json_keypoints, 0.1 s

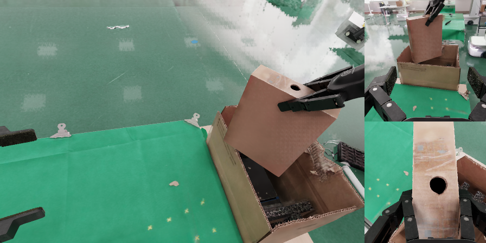R 485 -383 436, 49 39 -78, 61 -79 -1, 47. L 379 58 492, 20 -97 -15, -98 -19 -5, 99. Camera 227 -48 745, 59 -23 -77, -24 -96 10
{"right": {"points": [427.1, -428.8, 530.3, 465.1, -356.1, 436.6, 505.6, -408.9, 435.7]}, "left": {"points": [355.2, 174.0, 510.4, 320.6, 46.3, 489.2, 437.4, 69.3, 495.0]}}

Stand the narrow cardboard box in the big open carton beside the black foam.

{"right": {"points": [425.4, -454.2, 526.3, 482.3, -403.6, 433.0, 493.5, -420.2, 433.0]}}
